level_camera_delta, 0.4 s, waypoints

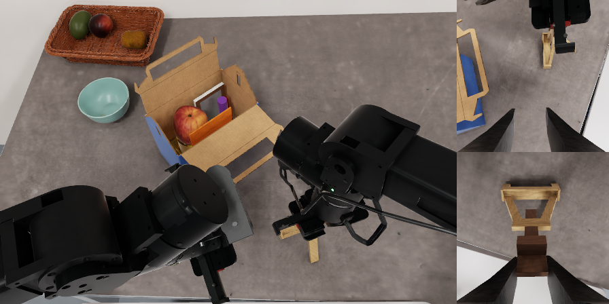R 119 560 183, 0 100 -1, 94 0 34, 23. L -30 476 158, 43 82 38, 32 25 -91, 25. Camera 710, -5 87 50, 100 5 0

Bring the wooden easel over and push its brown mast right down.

R499503501500500500492 L500500500500500500501
